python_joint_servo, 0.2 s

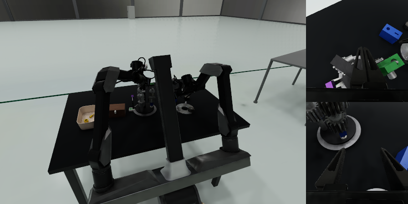R joints 16 90 -47 -35 28 -23, 417 -143 114, 56 70 -45, 77 -64 -3, 59. L joints -47 105 -97 1 16 13, 472 -3 210, 69 -50 -53, -59 -81 0, 0. Camera -512 246 680, 81 -25 -53, -29 -96 0
right.servo_j([0.273, 1.578, -0.813, -0.617, 0.494, -0.410])
right.gripper.move(0.059)
left.servo_j([-0.827, 1.841, -1.700, 0.018, 0.284, 0.223])
left.gripper.move(0.000)

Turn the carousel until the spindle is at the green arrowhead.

right.servo_j([0.258, 1.451, -0.753, -0.600, 0.366, -0.342])
right.gripper.move(0.060)
left.servo_j([-0.786, 1.834, -1.689, 0.046, 0.242, 0.239])
